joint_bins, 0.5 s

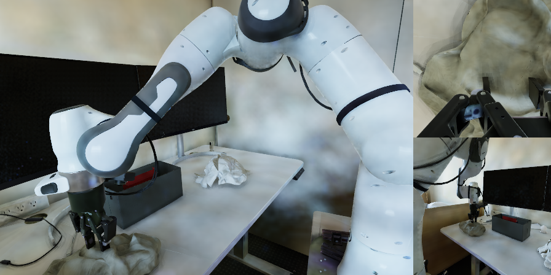R joints -12 37 35 -105 -28 133 -53, 602 215 73, -1 -2 -100, -100 -2 1, 48. Camera 133 511 458, 44 -86 -24, -89 -45 -4

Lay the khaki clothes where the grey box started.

132 135 123 128 123 136 131 140
